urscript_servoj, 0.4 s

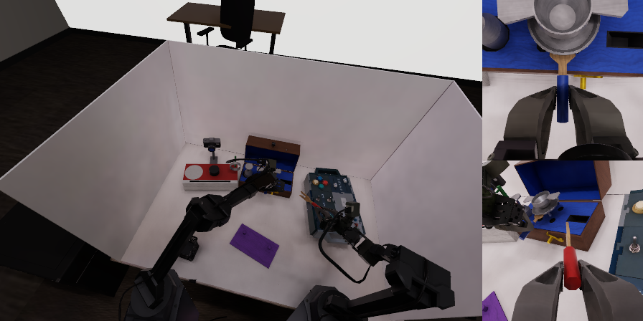R joints -30 2 60 -73 -57 51, 355 -289 188, 79 49 -37, 36 -85 -38, 13. L joints -42 45 -25 18 49 -45, 493 -78 102, 41 -6 -91, -11 -99 2, 14. Camera -66 26 987, 63 3 -78, 9 -100 3
servoj([-0.5155, 0.0378, 1.0554, -1.2799, -0.9953, 0.8871]) # right
rq_move(205) # right
servoj([-0.7332, 0.7904, -0.4312, 0.3102, 0.8572, -0.7873]) # left
rq_move(205) # left

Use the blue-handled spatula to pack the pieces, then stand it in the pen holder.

rq_move(255) # right
servoj([-0.7257, 0.8070, -0.4245, 0.3076, 0.8395, -0.7746]) # left
rq_move(255) # left
